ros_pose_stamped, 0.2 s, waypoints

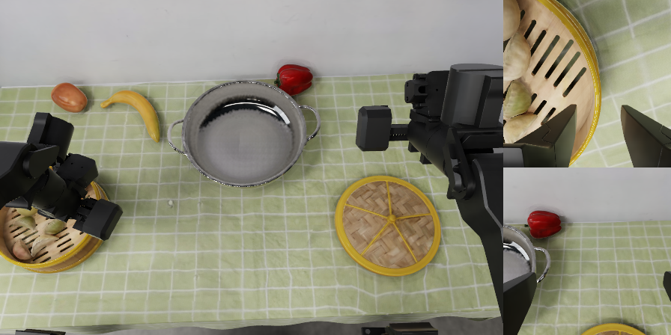R 354 -296 289, 76 0 -65, 0 -100 0, 86. L 250 271 112, 0 -1 -100, -38 -92 1, 30. Camera 26 -47 806, 42 0 -91, -2 -100 -1
right_pose: {position: {x: 0.3536, y: -0.2956, z: 0.2886}, orientation: {x: 0.908, y: 0.001, z: 0.420, w: 0.002}}
right_gripper: {position: 0.0860}
left_pose: {position: {x: 0.2505, y: 0.2714, z: 0.1115}, orientation: {x: 0.981, y: -0.194, z: 0.001, w: 0.003}}
left_gripper: {position: 0.0302}

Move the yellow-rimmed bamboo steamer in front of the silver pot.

right_pose: {position: {x: 0.3536, y: -0.2952, z: 0.2886}, orientation: {x: 0.908, y: 0.002, z: 0.420, w: 0.002}}
left_pose: {position: {x: 0.2358, y: 0.2748, z: 0.0449}, orientation: {x: 0.979, y: -0.203, z: -0.002, w: -0.001}}
left_gripper: {position: 0.0290}
